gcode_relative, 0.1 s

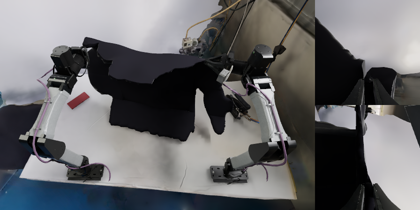R 345 -212 518, 27 96 0, 1 0 100, 9. L 472 354 480, 99 -2 -13, 13 -1 99, 9. Camera -173 -12 992, 54 1 -84, 1 -100 -1

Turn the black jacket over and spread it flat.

T1 G91 G1 X9.0 Y-2.4 Z2.4 A0.0 B-0.2 C0.0 S0.0
T2 G91 G1 X8.7 Y-2.3 Z2.4 A0.0 B-0.2 C-0.2 S0.0
